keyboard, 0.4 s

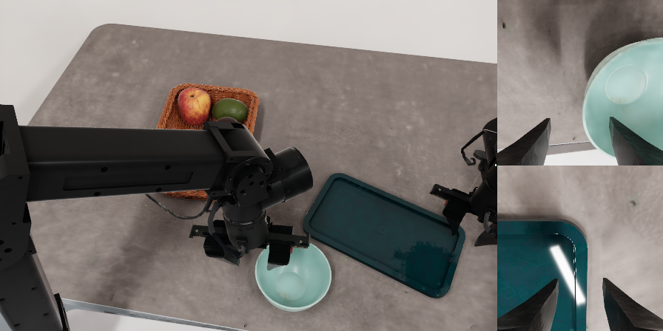R 380 659 373, 0 100 -2, 85 -1 -52, 35. L 10 623 304, 10 99 -4, 98 -11 -18, 45. Camera 702, 0 78 63, 100 0 0

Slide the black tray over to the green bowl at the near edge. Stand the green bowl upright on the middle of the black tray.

R> f22 x1 L> d2 f22 x5
